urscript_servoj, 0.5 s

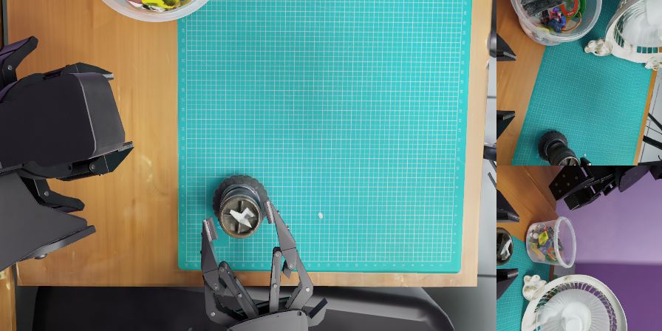R joints 0 -21 72 -73 -17 -32 -49, 333 0 107, 96 26 -14, 26 -97 0, 46. L joints -39 46 -67 -103 25 47 -35, 427 114 133, 13 -48 -87, -97 -26 0, 52. Camera 453 6 712, -12 -2 -99, 1 -100 2
servoj([-0.0040, -0.3578, 1.2607, -1.2798, -0.2883, -0.5577, -0.8542]) # right
rq_move(142) # right
servoj([-0.6874, 0.8000, -1.1729, -1.7898, 0.4280, 0.8237, -0.6111]) # left
rq_move(129) # left

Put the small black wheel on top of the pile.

servoj([0.0147, -0.3909, 1.2675, -1.3360, -0.2693, -0.5421, -0.8807]) # right
rq_move(129) # right
